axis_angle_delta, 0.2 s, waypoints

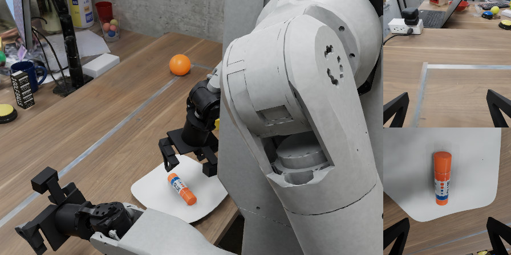R 299 -73 117, 31 -5 -95, 47 88 10, 89. L 451 243 147, 94 -1 -35, 0 -100 2, 89. Camera -124 648 801, 40 -72 -57, -87 -49 0

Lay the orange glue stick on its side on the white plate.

done
